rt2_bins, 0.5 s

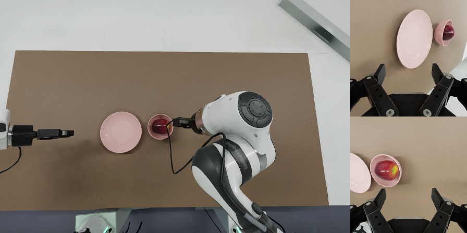R 522 -58 168, 1 26 -97, -7 -96 -26, 87. L 490 416 136, 6 -74 -67, 4 -67 74, 79. Camera 465 3 759, 16 -2 -99, 0 -100 2

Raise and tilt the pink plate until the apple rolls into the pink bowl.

0 128 128 128 128 128 128 0 128 128 128 128 128 128 26
